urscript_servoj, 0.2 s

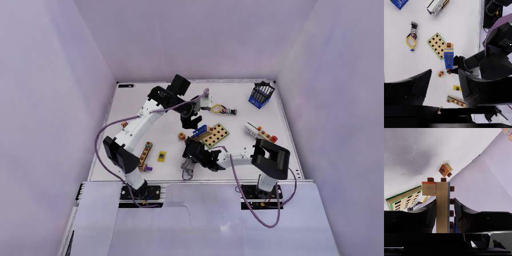R joints 69 98 46 13 28 -107, 255 45 93, 68 46 -57, 2 77 64, 43. L joints -36 98 108 -68 33 44, 269 20 267, 3 -70 -72, -100 -2 -3, 70. Camera -178 27 953, 51 1 -86, 0 -100 -2
servoj([1.1989, 1.7086, 0.7955, 0.2196, 0.4887, -1.8741]) # right
rq_move(122) # right
servoj([-0.6356, 1.7114, 1.8771, -1.1862, 0.5714, 0.7625]) # left
rq_move(38) # left

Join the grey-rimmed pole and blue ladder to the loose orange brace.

servoj([1.2011, 1.6758, 0.8078, 0.2409, 0.4737, -1.8787]) # right
rq_move(255) # right
servoj([-0.6419, 1.7189, 1.8635, -1.1919, 0.5937, 0.7589]) # left
rq_move(37) # left
